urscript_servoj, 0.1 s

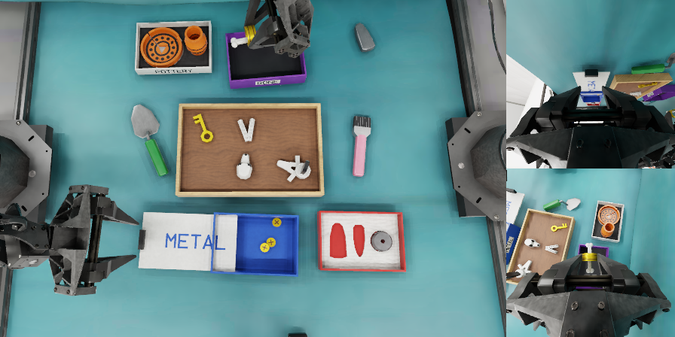R joints -37 18 12 46 41 -76, 218 -6 122, -13 63 -76, 98 17 -2, 32. L joints -36 -17 58 34 28 120, -123 202 86, -4 -50 -87, 100 -6 -1, 47. Camera -128 -3 673, 20 0 -98, -2 -100 0
servoj([-0.6480, 0.3087, 0.2047, 0.8009, 0.7130, -1.3324]) # right
rq_move(126) # right
servoj([-0.6354, -0.2927, 1.0044, 0.6018, 0.4811, 2.0871]) # left
rq_move(66) # left

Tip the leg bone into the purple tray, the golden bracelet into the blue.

servoj([-0.6506, 0.3552, 0.2386, 0.8875, 0.6577, -1.4280]) # right
rq_move(255) # right
rq_move(65) # left
